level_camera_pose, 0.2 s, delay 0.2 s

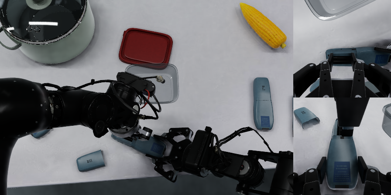R 14 858 136, -76 57 31, 38 0 93, 53. L -58 845 174, 1 100 1, 92 0 -39, 41. Camera 877, -1 95 31, 100 1 0
R503715284424557531538500593053 L486711294501600501592500461041

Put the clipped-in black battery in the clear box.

R504715284424557532538500592012 L486710294501600500592500462034
